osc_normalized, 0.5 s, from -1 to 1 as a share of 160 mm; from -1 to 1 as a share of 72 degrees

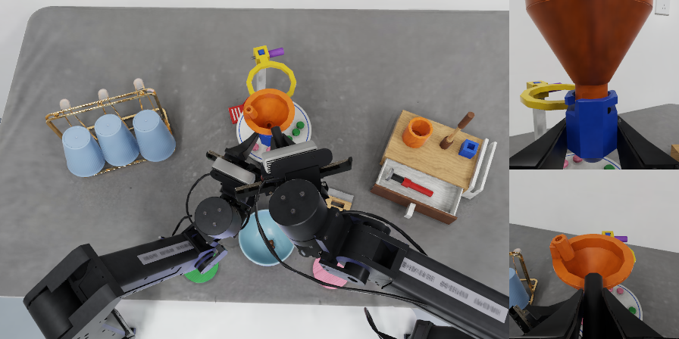R 293 -15 349, 91 26 -34, 28 -96 1, 15. L 353 3 249, 89 -42 16, -43 -90 0, 34. Camera -2 2 976, 37 3 -93, 2 -100 -2

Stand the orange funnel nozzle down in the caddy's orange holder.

[0.000, 0.002, -0.003, 0.001, -0.001, -0.001, 1.00, -0.012, -0.015, 0.005, 0.002, -0.003, -0.009, -0.28]
